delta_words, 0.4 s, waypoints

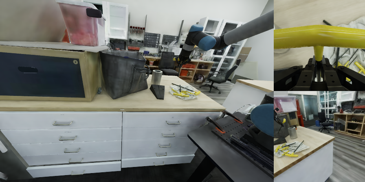R 394 139 836, 6 91 40, 98 3 -19, 7. Camera 386, 4 45 89, 100 -9 0

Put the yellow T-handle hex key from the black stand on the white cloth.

R right 113 down 141 away 36 tipnear 36 cw 3 tipleft 4 close 7
